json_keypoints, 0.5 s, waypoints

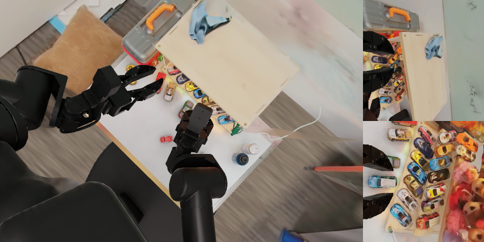R 315 70 61, 51 20 -83, 37 -93 0, 44. L 278 220 267, 83 -12 -55, -13 -99 2, 27. Camera 208 26 1097, 6 7 -100, 74 -67 -1
{"right": {"points": [253.4, 46.0, 160.8, 303.1, 100.3, 60.7, 326.8, 40.4, 60.7]}, "left": {"points": [178.4, 233.8, 333.1, 274.6, 196.2, 267.7, 280.7, 242.9, 266.7]}}

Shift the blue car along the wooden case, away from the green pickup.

{"right": {"points": [252.9, 45.9, 119.9, 302.7, 99.9, 19.7, 326.2, 40.5, 19.8]}, "left": {"points": [178.4, 233.7, 333.2, 274.7, 196.3, 267.8, 280.7, 242.8, 266.9]}}
